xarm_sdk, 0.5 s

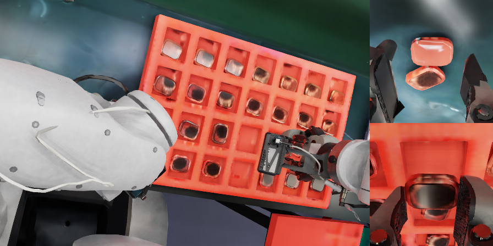R 256 -265 59, 1 -1 -100, 100 0 1, 36. L 222 133 50, 0 0 -100, -79 62 0, 45. Camera 254 252 709, 1 -41 -91, 22 -89 40
right.set_servo_cartesian([255.9, -265.1, 59.2, 179.6, 0.4, 90.2])
right.set_gripper_position(254)
left.set_servo_cartesian([222.0, 132.8, 49.7, -179.8, -0.1, -128.3])
left.set_gripper_position(319)

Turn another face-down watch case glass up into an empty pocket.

right.set_servo_cartesian([257.6, -263.6, 47.3, 180.5, -0.7, 90.8])
right.set_gripper_position(154)
left.set_servo_cartesian([228.5, 140.6, 35.2, -180.1, 0.3, -128.3])
left.set_gripper_position(287)
